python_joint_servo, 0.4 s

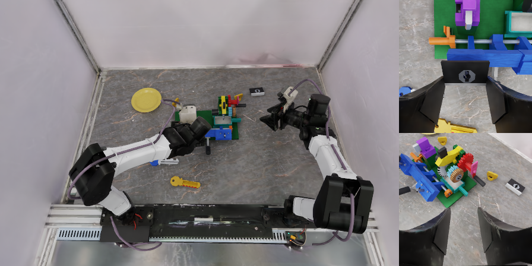R joints -8 73 44 -1 -54 -25, 345 -220 187, 61 73 -30, 77 -64 -1, 46. L joints -52 89 58 -25 -36 -43, 289 72 110, 73 1 -68, 4 -100 3, 65. Camera -160 0 962, 48 4 -88, 2 -100 -3
right.servo_j([-0.142, 1.272, 0.764, -0.021, -0.937, -0.434])
right.gripper.move(0.046)
left.servo_j([-0.900, 1.557, 1.018, -0.444, -0.624, -0.751])
left.gripper.move(0.065)

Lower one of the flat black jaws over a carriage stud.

left.servo_j([-0.921, 1.551, 1.038, -0.507, -0.629, -0.765])
left.gripper.move(0.024)
